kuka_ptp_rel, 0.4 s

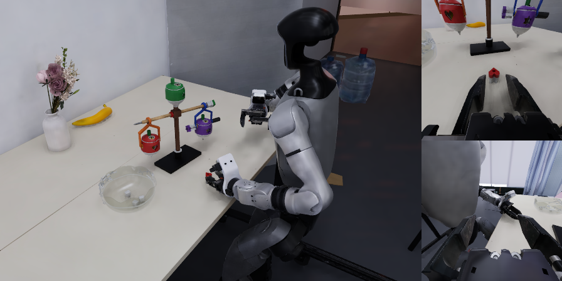R joints -46 -62 80 12 73 -43 82, 166 -63 135, -40 92 -1, 92 40 0, 76. L joints 31 20 -9 -21 -10 -5 -13, 214 122 37, 89 -36 -27, -37 -93 1, 35. Camera -264 889 718, 46 -72 -52, -84 -54 0

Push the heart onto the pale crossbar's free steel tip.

R: GRIP(76.1)
L: PTP_REL {A1 -3.04, A2 -0.73, A3 -0.82, A4 2.46, A5 0.59, A6 0.55, A7 0.54}
L: GRIP(35.3)
